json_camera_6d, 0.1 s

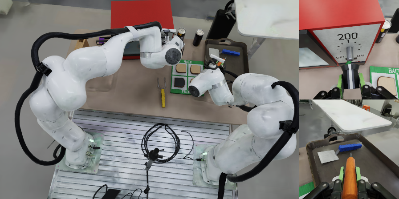R 424 -216 1255, 60 -51 62, 79 49 -36, 24. L 80 -279 1183, -6 -29 96, 100 -5 5, 31. Camera 1170, 2 -39 -92
{"right": {"position": [0.424, -0.216, 1.255], "rotation": [0.124, -0.705, -0.698, 0.792, 0.494, -0.358], "gripper": 0.024}, "left": {"position": [0.080, -0.279, 1.183], "rotation": [-0.039, -0.956, -0.292, 0.997, -0.055, 0.046], "gripper": 0.031}}

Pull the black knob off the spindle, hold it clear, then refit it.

{"right": {"position": [0.446, -0.214, 1.263], "rotation": [0.217, -0.691, -0.689, 0.776, 0.551, -0.308], "gripper": 0.000}, "left": {"position": [0.081, -0.281, 1.190], "rotation": [-0.040, -0.954, -0.297, 0.998, -0.055, 0.043], "gripper": 0.000}}
